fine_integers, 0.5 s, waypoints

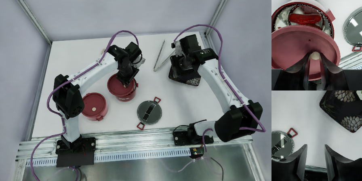R 286 -241 202, 48 11 -87, 22 -97 0, 37. L 276 25 150, 16 -16 -98, -66 -75 1, 20. Camera -151 -8 888, 46 -2 -89, -7 -100 -2
28623,-24070,20210,-29692,-3378,-7750,3692,27648,2452,14969,28389,-10718,3111,1997

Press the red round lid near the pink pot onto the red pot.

28623,-24060,20219,-29683,-3397,-7751,3644,28622,1992,15260,28488,-10744,3084,0
